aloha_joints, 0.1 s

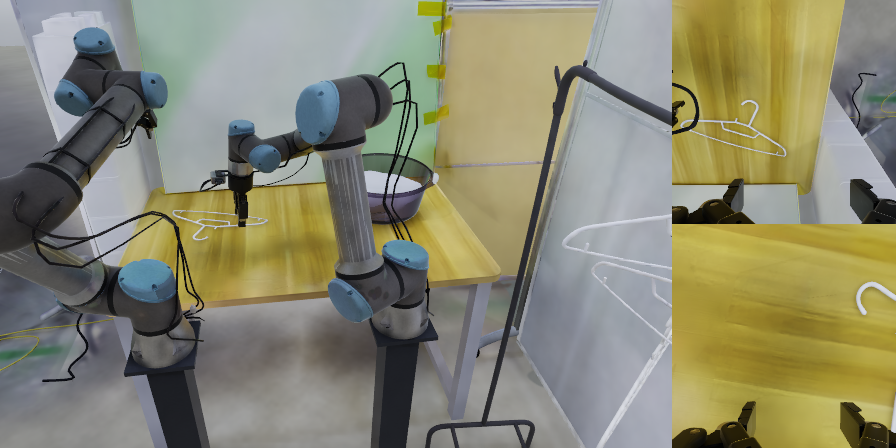R joints -240 -75 107 -128 -86 112, 417 113 124, 5 11 -99, 99 15 7, 70. L joints 73 -126 112 -103 -81 -16, 377 371 427, 48 2 -88, -2 100 1, 88. Camera -915 14 871, 85 -14 -51, -16 -99 0
[1.276, -2.196, 1.947, -1.802, -1.417, -0.274, 1.00, -4.188, -1.306, 1.859, -2.226, -1.505, 1.949, 0.80]

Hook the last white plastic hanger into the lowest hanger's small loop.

[1.276, -2.196, 1.947, -1.802, -1.417, -0.274, 1.00, -4.254, -1.072, 1.568, -2.100, -1.554, 1.990, 0.80]
